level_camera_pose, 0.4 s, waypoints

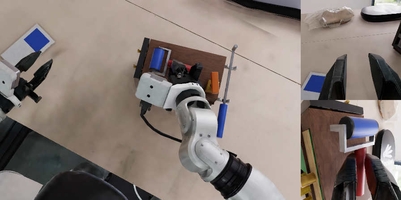R 50 683 202, -18 63 75, 28 -70 65, 14. L -223 692 221, 58 21 79, 81 0 -59, 26. Camera 832, 0 98 19, 100 0 0
R512671301482563575528430565014 L444673305558521579581500441026

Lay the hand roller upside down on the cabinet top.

R513674300482563575527430566000 L444673305558521579581500441027
